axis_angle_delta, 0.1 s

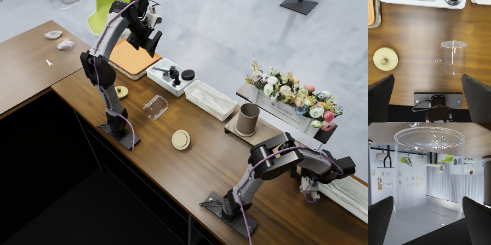R 358 -416 120, 56 46 -69, -63 78 0, 86. L 271 356 311, 47 0 -88, 2 -100 1, 87. Camera -430 -443 1092, 49 40 -78, 63 -78 -1

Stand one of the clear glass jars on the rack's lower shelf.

right position: -0.1 -0.1 -0.4; rotation: -0.89 0.46 -0.07 1.1; gripper: 8.7
left position: 0.0 0.0 0.0
